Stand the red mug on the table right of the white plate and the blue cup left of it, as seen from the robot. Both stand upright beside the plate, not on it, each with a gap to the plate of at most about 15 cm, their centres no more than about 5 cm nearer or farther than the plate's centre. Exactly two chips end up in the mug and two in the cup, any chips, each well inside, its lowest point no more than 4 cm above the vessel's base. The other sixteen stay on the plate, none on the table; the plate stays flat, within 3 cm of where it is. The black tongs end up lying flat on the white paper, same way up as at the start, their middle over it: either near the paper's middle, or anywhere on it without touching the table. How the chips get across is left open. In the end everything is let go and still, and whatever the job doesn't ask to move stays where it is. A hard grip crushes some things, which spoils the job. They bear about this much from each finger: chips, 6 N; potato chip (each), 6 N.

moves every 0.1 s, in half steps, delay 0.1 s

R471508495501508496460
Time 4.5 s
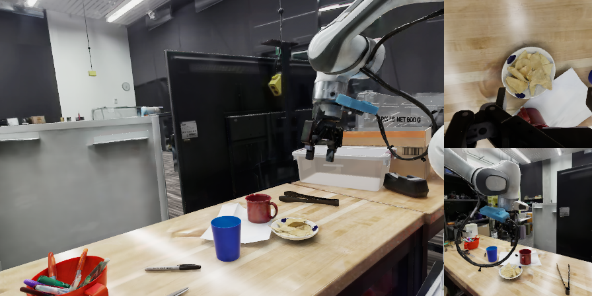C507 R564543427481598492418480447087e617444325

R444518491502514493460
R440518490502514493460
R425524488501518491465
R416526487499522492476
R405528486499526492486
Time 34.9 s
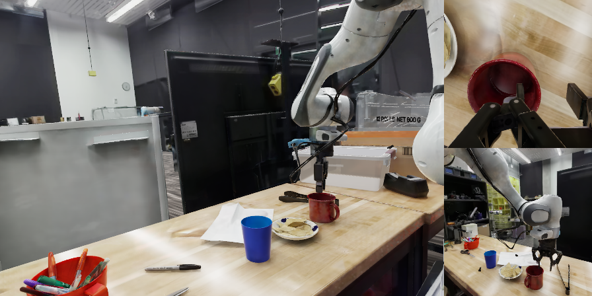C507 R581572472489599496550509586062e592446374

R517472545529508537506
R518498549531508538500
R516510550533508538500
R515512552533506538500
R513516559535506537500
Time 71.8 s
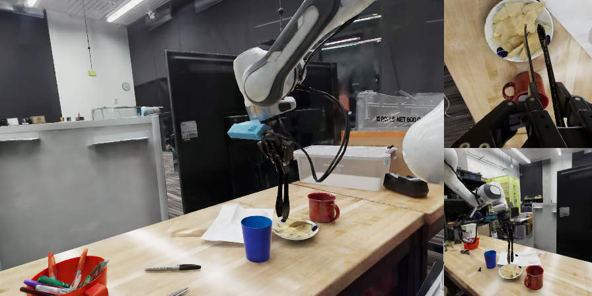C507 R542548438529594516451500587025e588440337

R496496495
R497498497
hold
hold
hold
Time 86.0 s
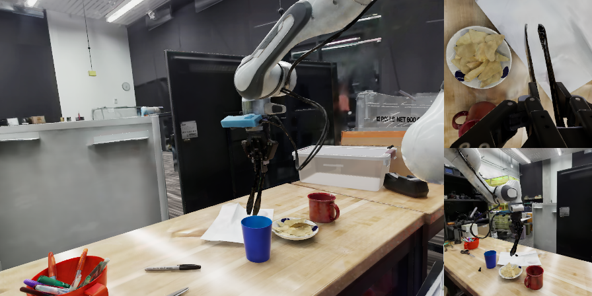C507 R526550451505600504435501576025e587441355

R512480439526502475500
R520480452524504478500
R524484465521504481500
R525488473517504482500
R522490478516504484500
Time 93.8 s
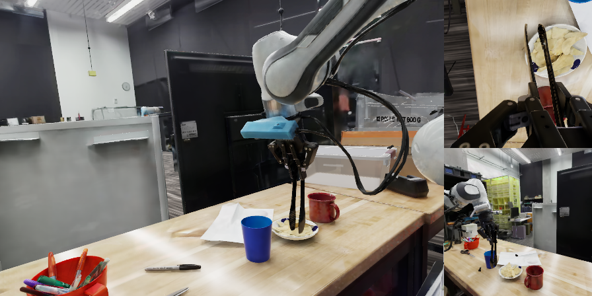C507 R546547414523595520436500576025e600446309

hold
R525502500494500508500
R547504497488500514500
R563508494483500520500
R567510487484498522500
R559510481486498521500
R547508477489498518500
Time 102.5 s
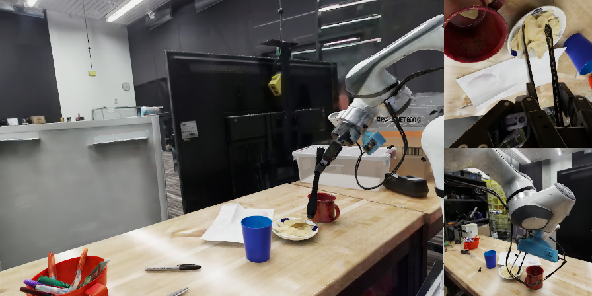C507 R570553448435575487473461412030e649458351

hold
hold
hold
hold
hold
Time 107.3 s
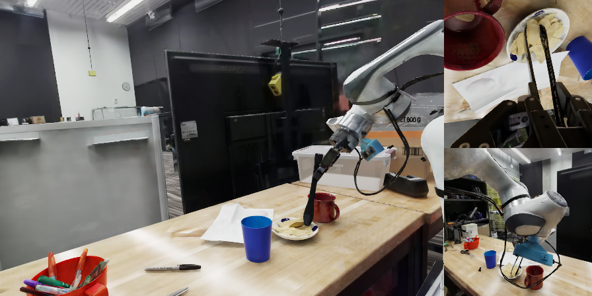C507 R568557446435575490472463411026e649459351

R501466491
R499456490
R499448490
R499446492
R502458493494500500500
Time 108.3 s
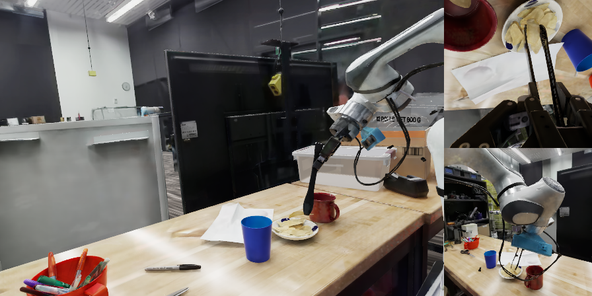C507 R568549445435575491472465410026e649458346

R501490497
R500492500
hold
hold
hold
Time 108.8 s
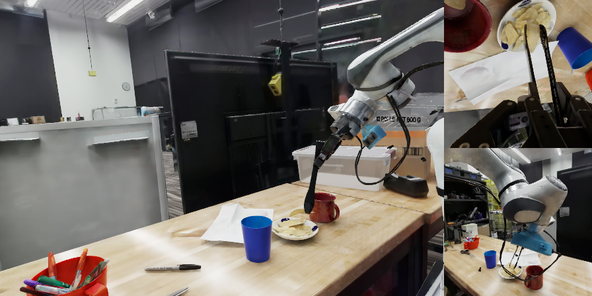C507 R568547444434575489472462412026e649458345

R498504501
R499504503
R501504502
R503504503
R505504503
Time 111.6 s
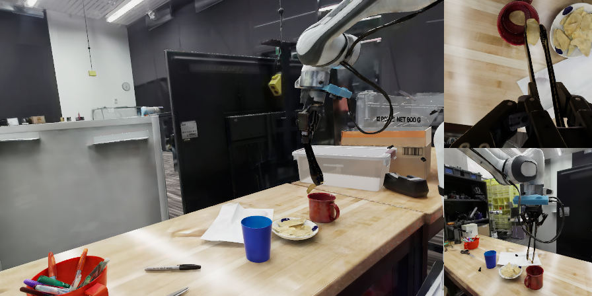C507 R568531463487599504436494423026e618443350

R518516515496506480500
R518516515496506482500
R514516510495504485500
R514516504494504489500
R512516498495502491500
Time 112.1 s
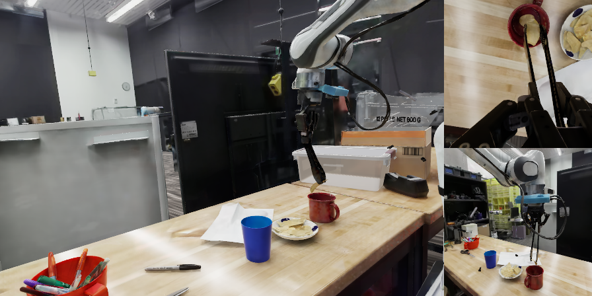C507 R569531466494600504434499425026e613442353

R511514496496502493500
R511514494496502495500
R511514494496502495500
R507512496496500495500
R503510497
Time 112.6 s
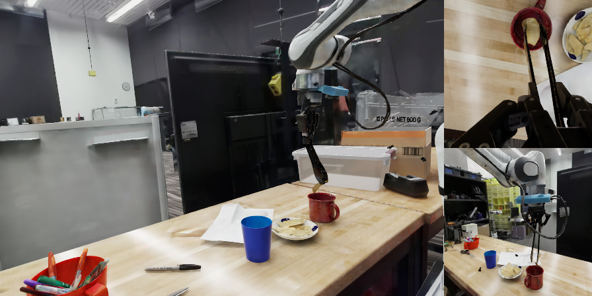C507 R570532466497600503433500426026e611441353

R499508498
hold
hold
hold
R497496499
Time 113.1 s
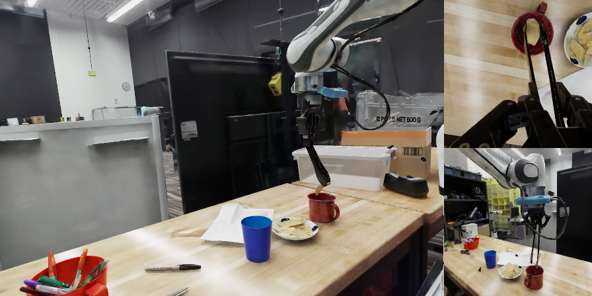C507 R571533466499600502433501426026e609441354

R497496499
R497496499
R497498497
R497498497
R497498497
R497498497
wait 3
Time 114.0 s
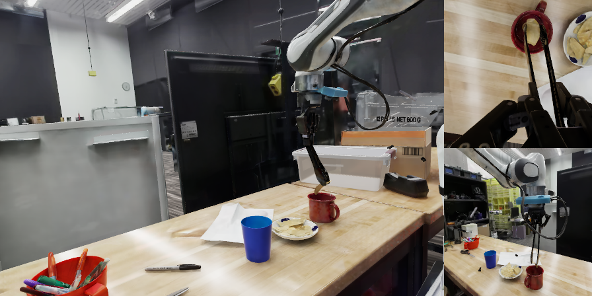C507 R570533466498600502433500426026e610441354

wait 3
R499522503
R497542505
R501562504503500503500
R506574506509502508500
R507562508508502506500
R511556503511502509500
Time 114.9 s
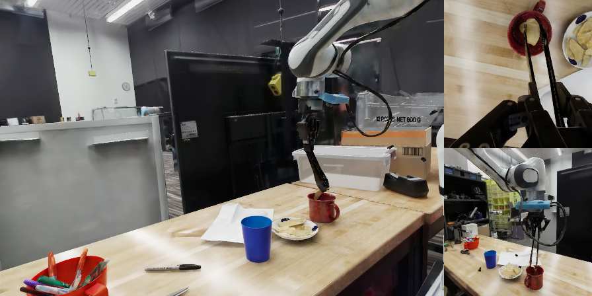C507 R570540465495600502433499426026e610441354

R511546501512500511500
R510542499514500510500
R509536495512500511500
R505524496509500510500
R503518497509500510500
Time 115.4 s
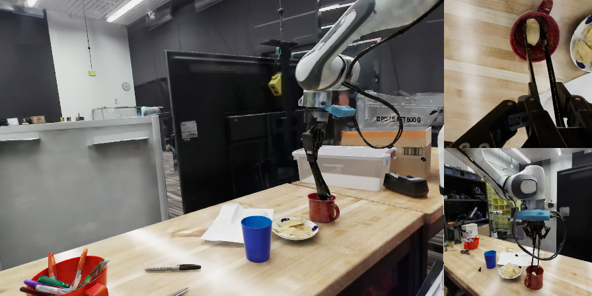C507 R573547464491599506433499426026e612441353

R504518499509500508500
R504520499511500507500
R503522497511498507500
R505522496511498507500
R504516499508498506500
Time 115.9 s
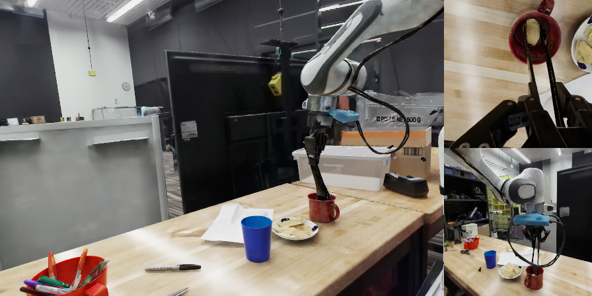C507 R573550463488599509433499426026e614442352

R504510501508500506500
R501506504508500504500
R499504504507500502500
R499504504505500503500
R499504504505500503505
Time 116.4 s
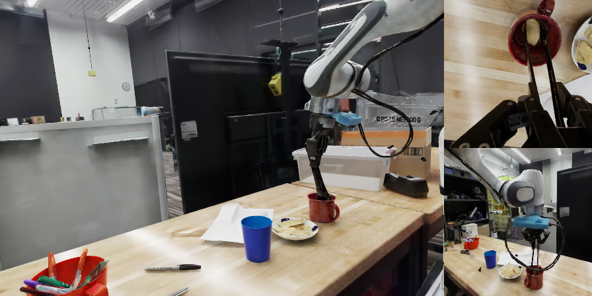C507 R574551463486599510433498426026e615442351

R501504504504500501505
hold
hold
hold
hold
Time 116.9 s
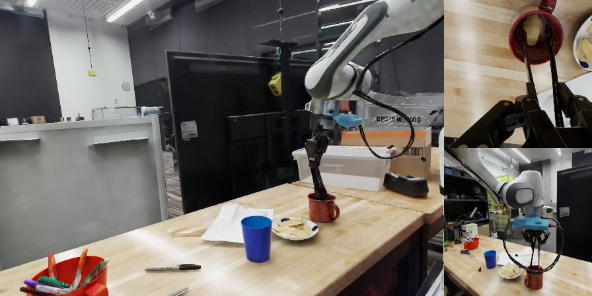C507 R573552463485598512433499426031e616442351

hold
hold
hold
hold
hold
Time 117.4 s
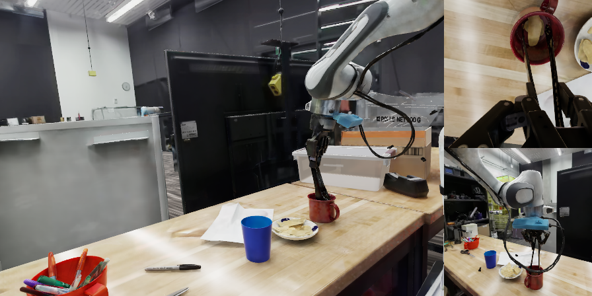C507 R574552463486598513433500426031e616442351

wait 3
R499468498
R499436498
R495404497500508500500
R492380494498516501500
R486406490497530499500
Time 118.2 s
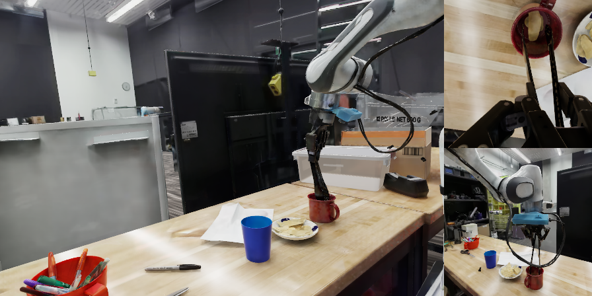C507 R573542464485598514432500427031e618442348

R482440485497542499500
R479474481494552496500
R477496480494556496500
R476506478494556494500
R476510478494558494500
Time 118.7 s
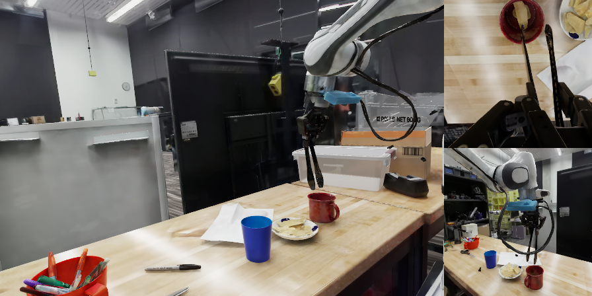C507 R568534462489598518414499449031e619442343

R477510480496558493500
R477510482496558495500
R479510481496558495500
R479512481496558495500
R481512479496560493500
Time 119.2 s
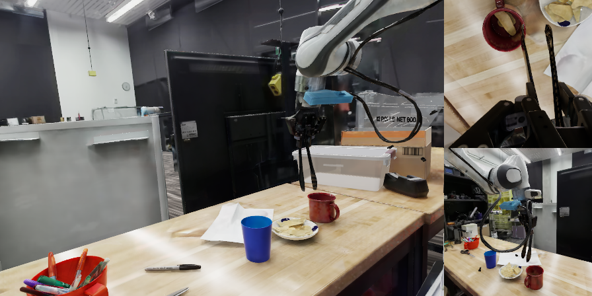C507 R563533459495598520402499481031e616441340

R480512477496560493500
R479512475494560494500
R479512475494560494500
R481516474494558494500
R481516474496558493500
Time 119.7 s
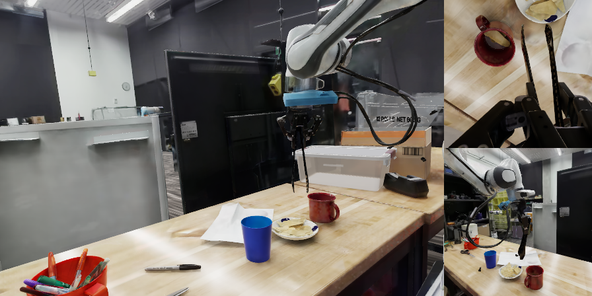C507 R558533454502598520401499516031e612441339

R483522474495560491500
R483528474493560492500
R486534475493560492500
R486540475494560494500
R486542475494560494500
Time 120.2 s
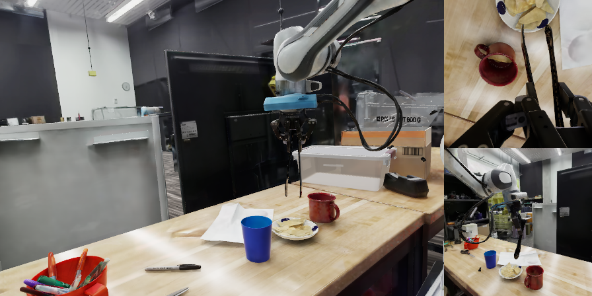C507 R553536450509598518413499549031e608440340

R483544474494560494500
R483544472494560494500
R482546470494560494500
R479546467494560494500
R479544467492556494500
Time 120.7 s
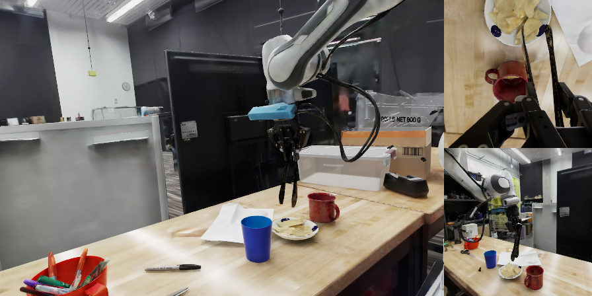C507 R550542445516598514435500576031e604440342

R483536474492544496500
R484532476491538497500
R484528478491536497500
R484526476491534499500
R482524476489532499500
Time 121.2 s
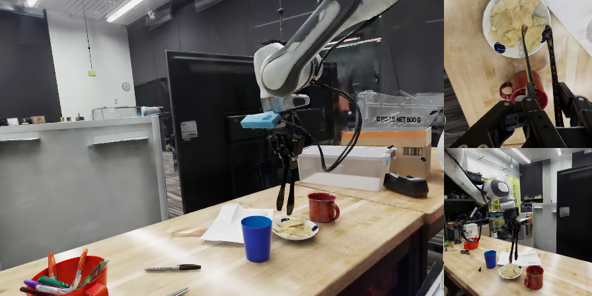C507 R548547442519598511454499589031e601439344

R483520480489524499500
R483520480489524499500
R483520480489524499500
R481520479489526499500
R484518482489520499500
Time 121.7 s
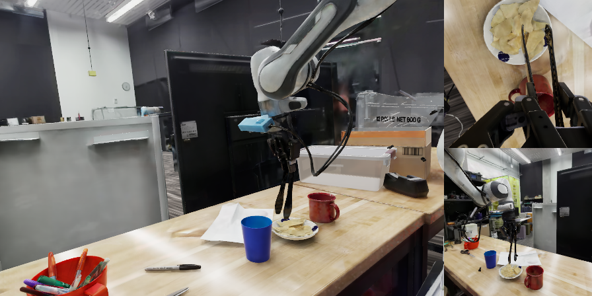C507 R547549440520598509465499594031e599439345

R487514485489514499500
R488512489489510499500
R490510488489508499500
R490510488489508499500
R488510489489508499500
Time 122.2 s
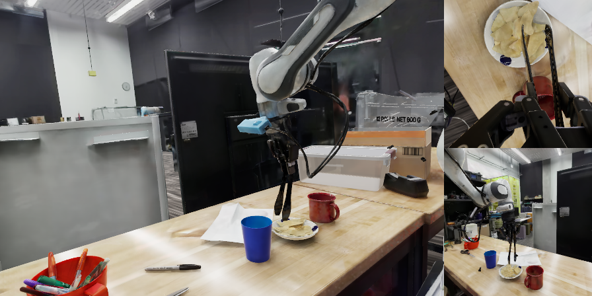C507 R546549440520598507468500595031e598439346

R489508493491506499500
R492506496493504498500
R496504499
hold
hold
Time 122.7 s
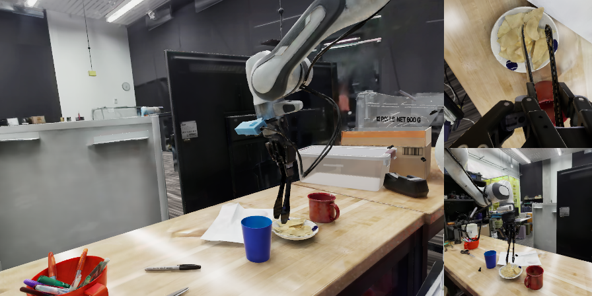C507 R544551439521598502471504596031e596440347

hold
R503498497
R503498497
R503498497
R503498497
R503498497
R503498497
R503498497
R503498497
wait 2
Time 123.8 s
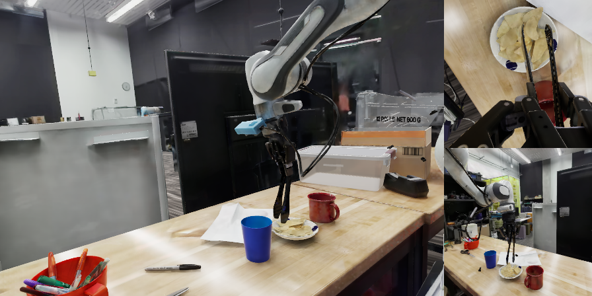C507 R544550439521598502471504596031e596440348

hold
hold
hold
hold
hold
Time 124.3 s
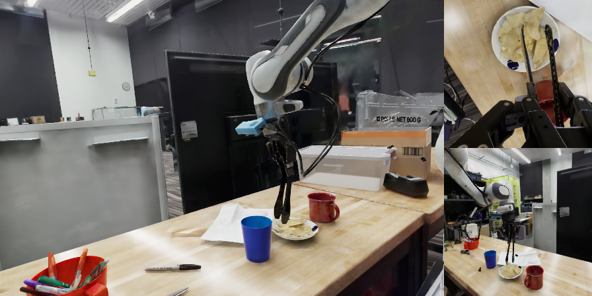C507 R545551438521598502471504596031e596440347

hold
R499512504
R500520506
R501526508
R499526511
R496528514
R494528514
R494526514
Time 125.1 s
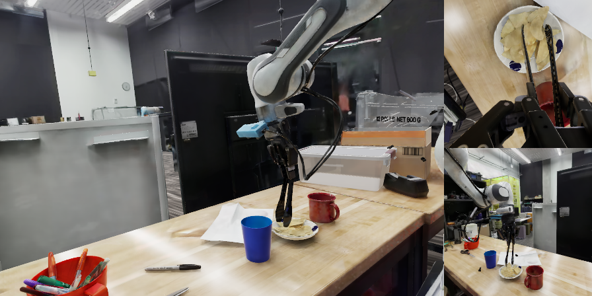C507 R546553437522598501471505596031e596440348

R492526515
R492528515
R492524515
R494520514
R494516514
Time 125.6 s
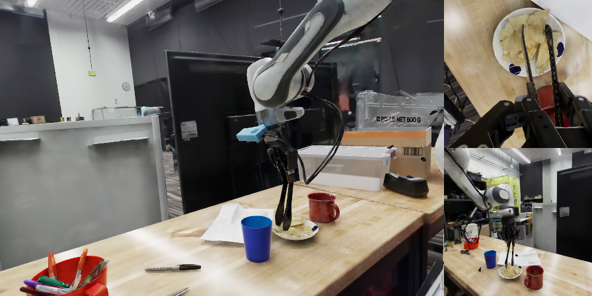C507 R545556437521598501471505595031e595440349

R494512514
R494512514
R494512514
R495510512
R499508511
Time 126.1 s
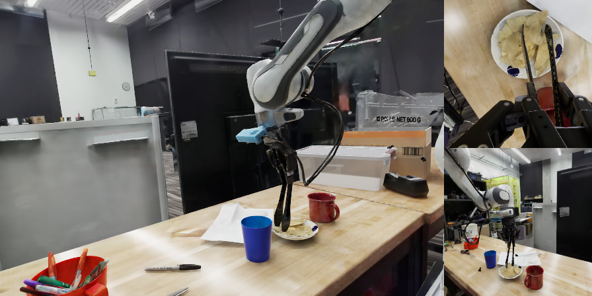C507 R545557438521598502471505596031e595440349

R501502508
R502500506
hold
hold
hold
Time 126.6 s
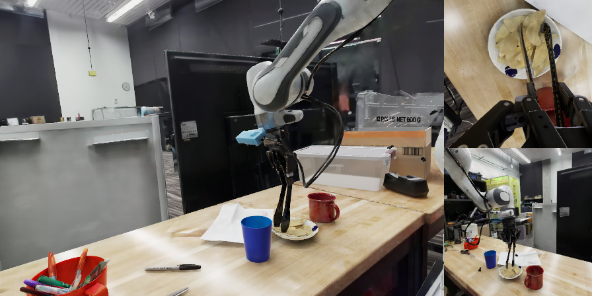C507 R545557439521598502471504596031e594440350

hold
hold
R501498502
R503498503
R504498501
R504498501
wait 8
R502494499
R502488499
R504492499
R506494498
R505500496
R505502496
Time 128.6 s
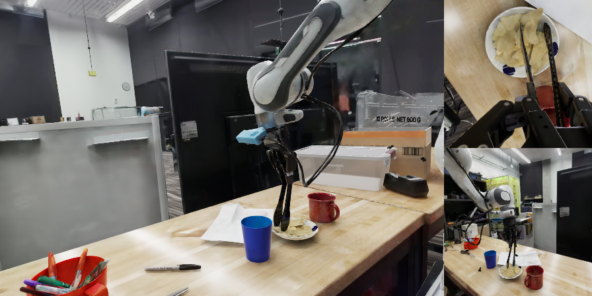C507 R545557440521598503471504596031e594440350

R504502494
R503502495
R503502495
R503502495
R503502495
R503502495
R503502495
R503502495
R503502495
R503500497
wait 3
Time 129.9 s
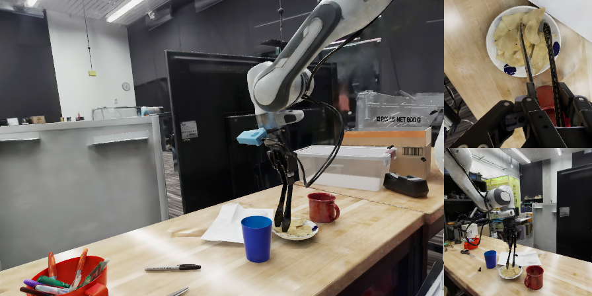C507 R546557439521598502471504596031e594440350

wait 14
R498500501501500502495
R498500501501500502495
hold
hold
hold
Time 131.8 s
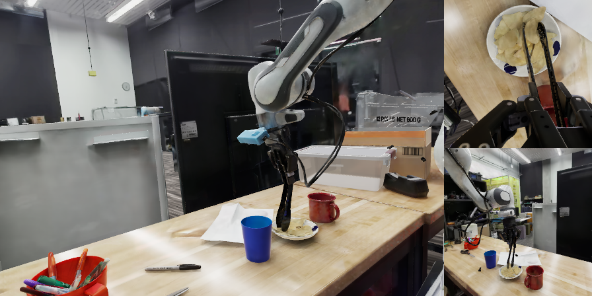C507 R546557439521598503471504596026e595440350

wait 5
R498494501
R498486501
R497472499
R497460499
R499452498
R501450496
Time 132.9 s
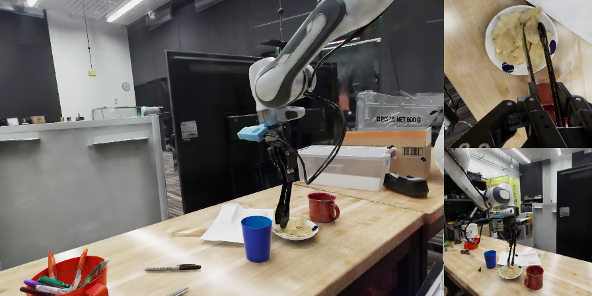C507 R546554440520598505470502595026e596440348

R501460496
R498474494
R496486495495502497500
R496492495495502497500
R494494496493502498500
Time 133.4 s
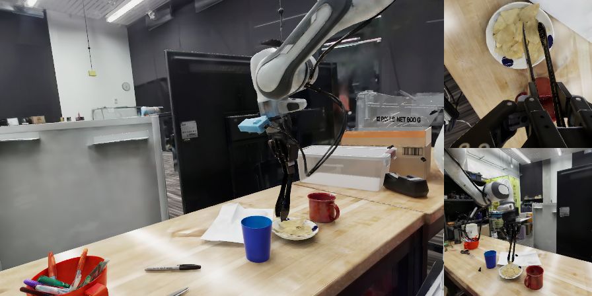C507 R547549440520598505470501595026e598439345

R492496496495502497500
R491498499
R492502501
R494504502
R497504503
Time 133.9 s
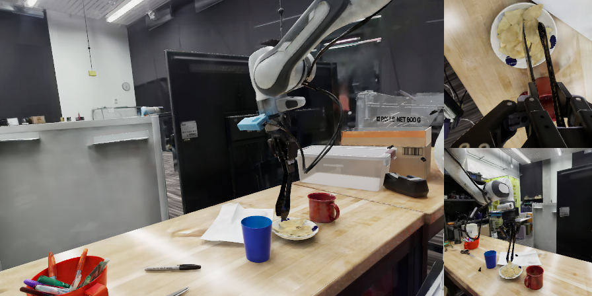C507 R546548439521598503470503595026e598439346

R499504503
hold
hold
hold
hold
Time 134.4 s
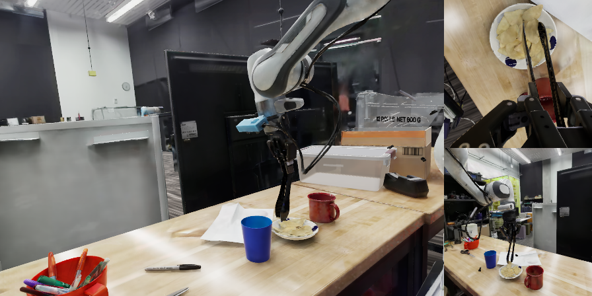C507 R545549439521598503470504595026e597439346

hold
R487478485502488499500
R474458471504478499500
R458432453508464498500
R449412439511454496500
R446404431513448496500
R450406428515444493500
R457426430515446493500
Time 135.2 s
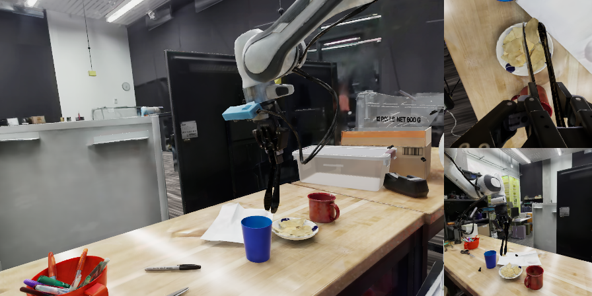C507 R533536429519597511448501585026e601440339

R460446433514448491500
R472468446512458492500
R475486449512462492500
R479498454512466492500
R483502459510468493500
